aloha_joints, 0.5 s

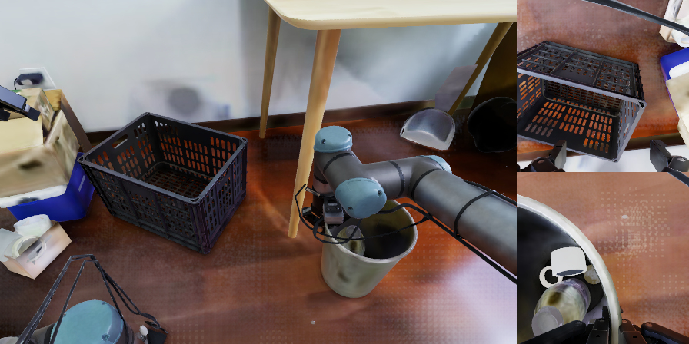R joints 116 -88 106 -105 -96 16, 383 -81 214, 2 -11 -99, -18 98 -11, 6. L joints 129 -112 90 -89 -115 30, 284 636 525, 52 -13 -84, -2 99 -17, 88. Camera -109 -14 850, 72 18 -67, 25 -97 0
[2.245, -1.962, 1.579, -1.553, -2.013, 0.523, 1.00, 2.024, -1.544, 1.843, -1.838, -1.676, 0.278, 0.07]

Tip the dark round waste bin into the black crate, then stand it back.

[2.246, -1.962, 1.579, -1.553, -2.013, 0.524, 1.00, 2.022, -1.546, 1.838, -1.832, -1.676, 0.276, 0.00]
